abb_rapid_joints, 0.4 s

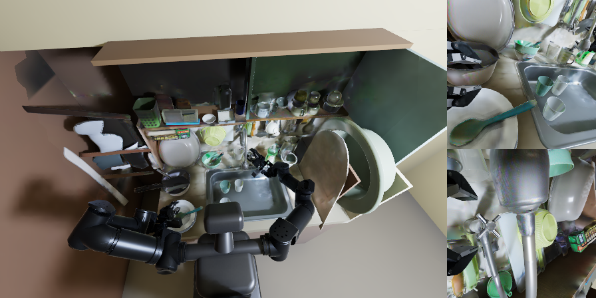R joints -69 -51 96 -62 6 -31 -35, 642 -231 327, 75 64 15, 1 -25 97, 71. L joints 8 138 -46 -154 21 3 39, 293 275 292, 73 -39 -56, -62 -5 -78, 35. Camera -126 0 1343, 63 -3 -78, -7 -100 -1
T_ROB_R: MoveAbsJ [-68.6,-50.5,96.2,-62.1,5.5,-31.1,-35.4], vmax, fine, tool0;
T_ROB_R: g_MoveTo 70.9;
T_ROB_L: MoveAbsJ [8.2,137.9,-45.8,-154.1,21.1,2.7,38.8], vmax, fine, tool0;
T_ROB_L: g_MoveTo 34.8;

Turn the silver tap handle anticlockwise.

T_ROB_R: MoveAbsJ [-68.5,-49.6,96.1,-60.6,5.9,-31.8,-36.2], vmax, fine, tool0;
T_ROB_R: g_MoveTo 72.1;
T_ROB_L: g_MoveTo 34.6;
